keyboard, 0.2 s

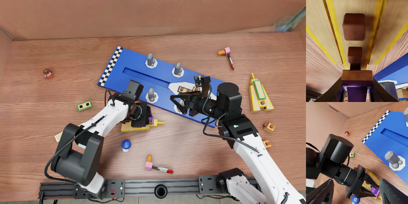R 85 654 268, -80 37 47, 58 68 46, 57. L -17 849 239, 48 87 -3, 7 0 100, 31. Camera 909, 0 93 36, 100 0 0

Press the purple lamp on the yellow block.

L> f3 k1 x13
